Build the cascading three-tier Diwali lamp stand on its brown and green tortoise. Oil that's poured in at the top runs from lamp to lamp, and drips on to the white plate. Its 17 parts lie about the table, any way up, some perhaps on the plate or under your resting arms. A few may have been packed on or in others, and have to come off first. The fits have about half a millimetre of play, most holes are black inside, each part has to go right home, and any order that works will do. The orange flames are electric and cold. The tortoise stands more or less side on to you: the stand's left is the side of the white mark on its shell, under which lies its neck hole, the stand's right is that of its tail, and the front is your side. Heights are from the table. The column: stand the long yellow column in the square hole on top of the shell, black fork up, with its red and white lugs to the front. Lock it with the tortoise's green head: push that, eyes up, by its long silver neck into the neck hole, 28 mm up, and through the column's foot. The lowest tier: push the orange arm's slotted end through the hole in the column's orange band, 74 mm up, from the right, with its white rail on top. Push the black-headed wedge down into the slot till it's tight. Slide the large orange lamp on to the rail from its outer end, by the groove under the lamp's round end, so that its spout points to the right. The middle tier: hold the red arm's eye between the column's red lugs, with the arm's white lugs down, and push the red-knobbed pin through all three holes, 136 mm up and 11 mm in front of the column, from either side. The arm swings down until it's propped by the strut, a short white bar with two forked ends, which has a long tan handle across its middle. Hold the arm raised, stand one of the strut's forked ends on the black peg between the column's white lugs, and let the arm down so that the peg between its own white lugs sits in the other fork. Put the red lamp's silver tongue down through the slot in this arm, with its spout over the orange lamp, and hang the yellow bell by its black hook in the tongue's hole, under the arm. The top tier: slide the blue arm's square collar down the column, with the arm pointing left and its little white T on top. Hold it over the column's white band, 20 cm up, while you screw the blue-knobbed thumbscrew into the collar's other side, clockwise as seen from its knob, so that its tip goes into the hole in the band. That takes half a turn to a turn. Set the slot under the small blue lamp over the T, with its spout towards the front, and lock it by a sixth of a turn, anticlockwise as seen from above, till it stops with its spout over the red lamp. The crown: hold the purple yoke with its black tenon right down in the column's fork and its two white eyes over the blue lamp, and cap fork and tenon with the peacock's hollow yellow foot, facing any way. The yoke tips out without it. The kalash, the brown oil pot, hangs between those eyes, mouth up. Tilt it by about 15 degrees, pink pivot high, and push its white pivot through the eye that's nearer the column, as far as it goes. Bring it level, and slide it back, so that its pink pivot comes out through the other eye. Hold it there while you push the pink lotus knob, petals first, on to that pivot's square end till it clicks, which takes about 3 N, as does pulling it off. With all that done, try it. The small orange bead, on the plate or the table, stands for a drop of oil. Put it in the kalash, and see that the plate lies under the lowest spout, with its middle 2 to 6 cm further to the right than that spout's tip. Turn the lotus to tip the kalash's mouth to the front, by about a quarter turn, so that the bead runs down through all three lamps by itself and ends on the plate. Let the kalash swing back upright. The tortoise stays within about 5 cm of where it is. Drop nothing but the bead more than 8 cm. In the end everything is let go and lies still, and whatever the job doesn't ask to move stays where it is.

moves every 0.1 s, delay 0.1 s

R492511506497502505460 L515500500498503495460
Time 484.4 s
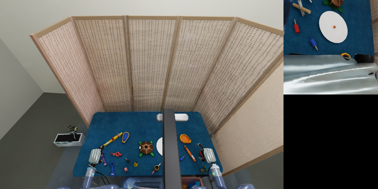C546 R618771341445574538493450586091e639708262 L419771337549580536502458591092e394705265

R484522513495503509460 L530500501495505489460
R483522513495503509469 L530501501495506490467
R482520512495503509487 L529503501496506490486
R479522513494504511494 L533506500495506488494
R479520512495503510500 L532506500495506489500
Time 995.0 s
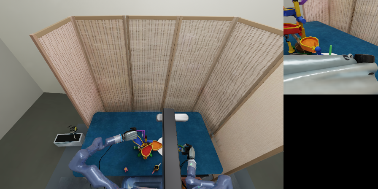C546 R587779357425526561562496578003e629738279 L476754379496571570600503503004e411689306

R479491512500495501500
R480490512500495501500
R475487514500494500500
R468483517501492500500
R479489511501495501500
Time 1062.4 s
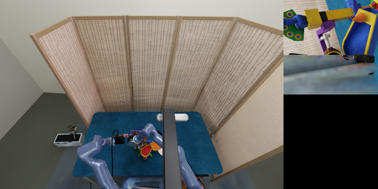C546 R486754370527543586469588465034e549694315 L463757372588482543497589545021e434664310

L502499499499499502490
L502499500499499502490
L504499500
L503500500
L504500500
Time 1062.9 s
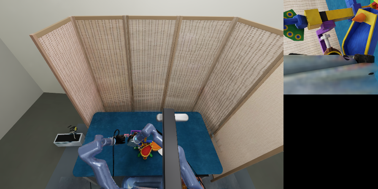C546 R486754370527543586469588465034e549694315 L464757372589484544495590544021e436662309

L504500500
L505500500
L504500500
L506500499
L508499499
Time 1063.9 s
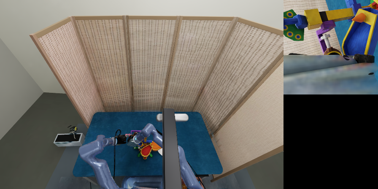C546 R486754370527543586469588465034e549694315 L467757372588485545493590544021e437662309

L507499499
L507499499
L506499499
L506499499
L505499499
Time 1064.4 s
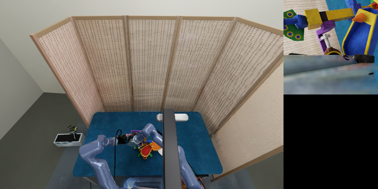C546 R486754370527543586469588465034e549694315 L468757372588485545493590544021e437662309

L504499498
L504499498
L504499499
L503499499
L500500500500500500490
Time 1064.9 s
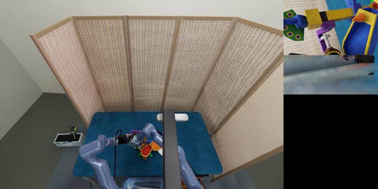C546 R486754370527543586469588465034e549694315 L468757372588485545493590544021e437662309

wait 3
L500499499
L501499499500501500490
L502499499
L503499499
L504499499
L505499499
L505499499
L504499499
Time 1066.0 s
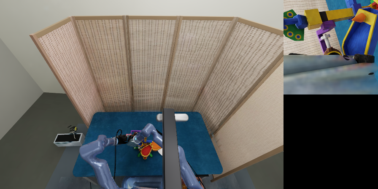C546 R486754370527543586469588465034e549694315 L469757372588485545493590544021e438661309

L504499499
L504499499
L504499499
L504499499
L504499499
L504499499
R500500499500500500516 L504499499
R501500499500500500516 L504499499
R500500499500500501514 L503499499
R501500500500500500505
R500496495
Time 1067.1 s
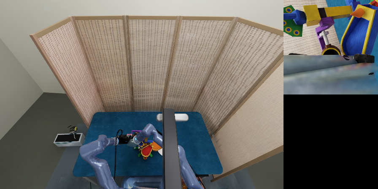C546 R486754369527543586468588465039e550693315 L470756372589484544494590544021e438661309

R498492489
R494484481500500501500
R492478476500502502500
R495484484
R500480501500503503531
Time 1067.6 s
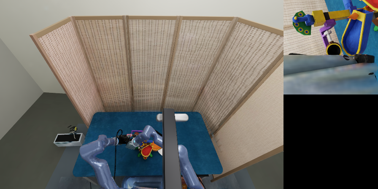C546 R483748362528544585466588466040e552689315 L470756372589484544494590544021e438661309

R506473513499507506531
R506466515499509508518
R504479508499505504505
R507481511499507505500
R511478516498510508500
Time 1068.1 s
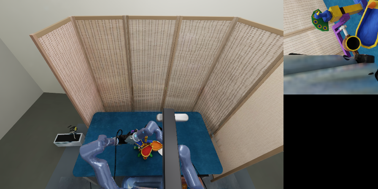C546 R485736367533548582455584469067e554685314 L470756372589485544494590544021e438661309

R511478518498510508500
R514485521498511509500 L500500500500500500517
R517489523498512510500 L500500500500500500517
R514493520499509508500 L500500500500500500514
R514498520499509507500 L500500500500500500505
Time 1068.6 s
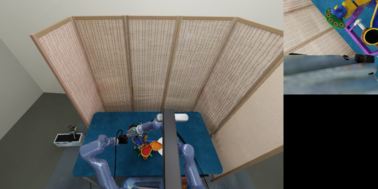C546 R491727377539556573437574477067e559684315 L470756372589485544494590544027e438661309

R517502524498511509500
R518501525499510508500
R519505522499509507500 L497500499
R521509523498510509500 L495500497
R524510525498510508500 L493500497
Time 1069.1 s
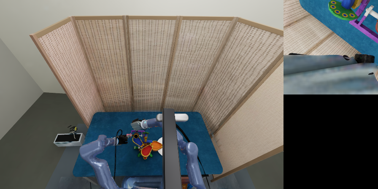C546 R499729388542563565424564487067e567687318 L469757372589485544494590544028e438661309

R525512522498510508500 L491500496
R525516518498510508500 L489501494
R530518519499510508500 L487501494
R519510513500506505500 L492500496
R520512509499506505500 L491501496
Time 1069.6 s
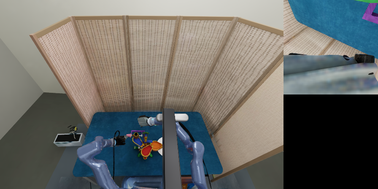C546 R511735398543571556415553499067e579694320 L465757369589485544494590544028e435661308

R523516506499508507500 L488502494
R534522509498510507500 L484502493
R523514507499506504500 L489501496
R522515505499506504500 L496500499
R524518503499507506500
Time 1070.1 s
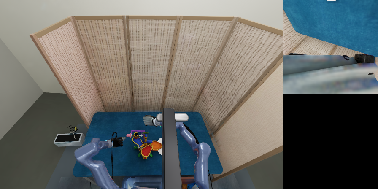C546 R521743402542576549411544508067e591700320 L460758367589485544494590543028e432662307

R534523505499509507500
R523515503499506505500
R521516501499506504500
R524519499499507506500
R532525500499508506500
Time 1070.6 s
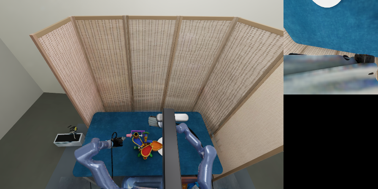C546 R531750403539581544408536517067e601705317 L459758367589485544494590544028e432662307

R522517501499506504500
R519517498499506504500
R522521497499507506500
R531528497498508506500
R520518498499505504500
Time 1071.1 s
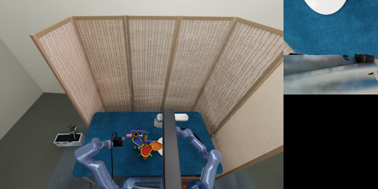C546 R545762403536585537408527529067e611714312 L460758367589485544494590544029e432662307

R517518497499505505500
R520522495499506506500
R527529494498508506500
R517518496499505504500
R515519496499505504500
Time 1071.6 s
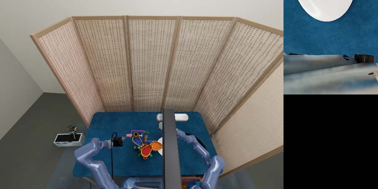C546 R556772402533589532410519538067e617724305 L460758367589485544494590544029e432662307

R518524495499506506500
R524531493498507506500
R516520495498505505500
R513521495498504505500
R515526494499505505500
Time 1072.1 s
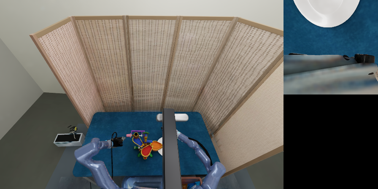C546 R565783400528592529412513547067e619736298 L460758367589485544494590544029e432662307

R520534492498507506500
R512521494498504505500
R511522494498504505500
R513526495499505505500
R516535492498506506500
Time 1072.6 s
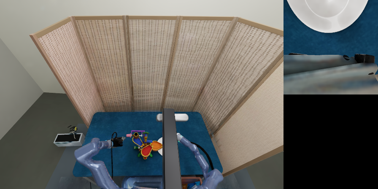C546 R572795398524594525416507554067e615748291 L460758367589485544494590544029e432662307

R509522495499503504500
R508521494498503505500
R510522495499504504500
R511525494499504504500
R507519496499503504500
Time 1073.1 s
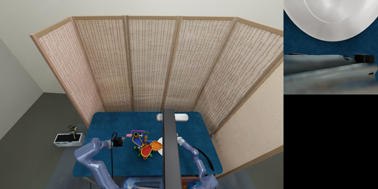C546 R579809396521595522420503560068e609756287 L460758367589485544494590544029e432662307

R505514497499502504500
R502510498
R498508499500500502500
R498507500
R498506500
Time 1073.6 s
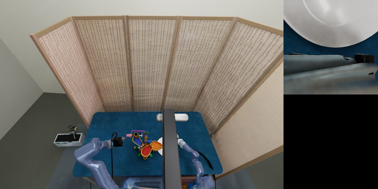C546 R582816395518596520422501563068e605759287 L460758367589485544494590544029e432662307

R498505500
R498505499
R499504499500500501500
R499504500
R498501500
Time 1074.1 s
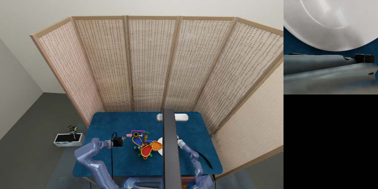C546 R582819395517596520422501563068e603760288 L460758367589485544494590544029e432662307

R498499500e504497500
R498498500e505497500
hold
hold
hold
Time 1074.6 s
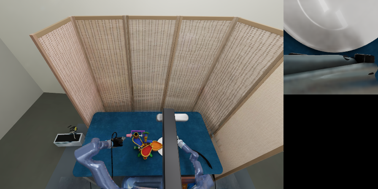C546 R581819395517596520422501563068e603759289 L460758367589485544494590544029e432662307

hold
hold
hold
R500506500
R500511499
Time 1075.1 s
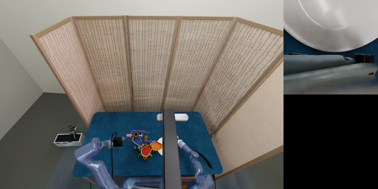C546 R582820395517596520422501563068e603759288 L460758367589485544494590544029e432662307

R495508496
R492502494
R491501487
R491503482
R490503481
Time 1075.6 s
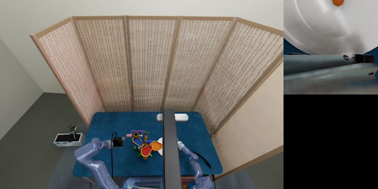C546 R579822391516596521422500563068e603761285 L460758367589485544494590544029e432662307

R492503482
R498500492
R502497501e510494501
R503485504e518489501
R500474502
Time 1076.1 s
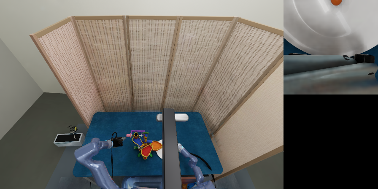C546 R577820387517597520422500563068e605762279 L460758367589485544494590544029e432662307

R501482500
R504497500
R502502499
hold
hold
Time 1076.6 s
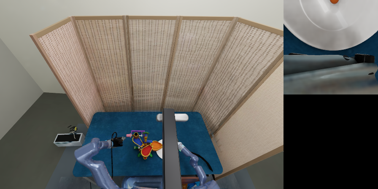C546 R577815387517596520422500563068e611759278 L460758367589485544494590544029e432662307

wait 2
R494490493496505505460
R487479485491509510460
R486480482491509510477
R490488481491510509500
R488495481490510511500
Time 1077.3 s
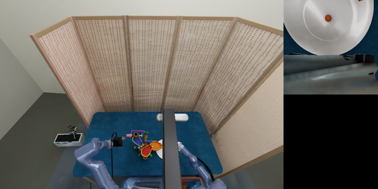C546 R571808381504600507430498571029e619752278 L460758367589485544494590544029e432662307

R487498482489510511500
R486503483490509511500
R487506485491508509500
R490507488493506508500
R493507492496504505500
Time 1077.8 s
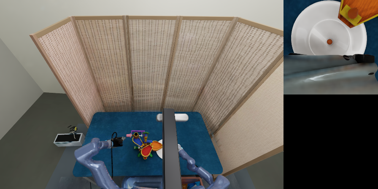C546 R565808372486599491442499582029e624746280 L460758367589485544494590544029e432662307

R495508495498502503500
R496508496498502502500
R497508497
R496507497498501502500
R497507497
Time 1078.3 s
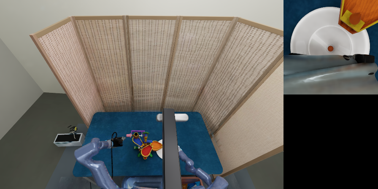C546 R563812370481597488446500584029e622749278 L460758367589485544494590544029e432662307

R496506497499501502500
R496505497
R498502499
hold
hold
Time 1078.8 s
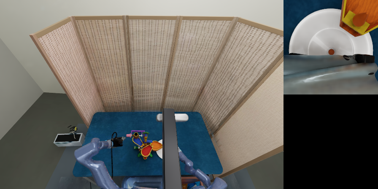C546 R562814369479597487447500585029e621751277 L460758367589485544494590544029e432662307

hold
R498507499
R496514498
R495517497
R495515498
R496512498
R497509498
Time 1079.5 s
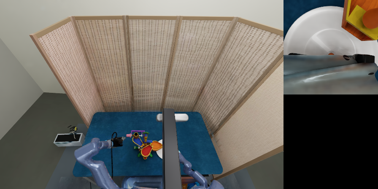C546 R560821368479597487447500585029e616756275 L460758367589485544494590544029e432662307

R498506500500500500493
R499504502499500500493
R500504502499500500493
R499503501
R500503500500500500484
